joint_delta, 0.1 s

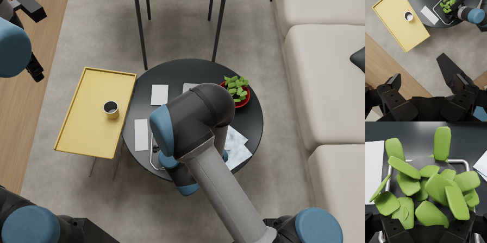R joints -144 -20 115 -210 -107 32, 416 28 35, 50 0 -87, 0 -100 -1, 75. L joints -205 -114 98 -74 -89 19, 334 347 703, 0 2 -100, -69 -73 -1, 85. Camera -114 -2 1284, 47 -2 -88, 0 -100 2

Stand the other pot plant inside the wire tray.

R501529481491498501460
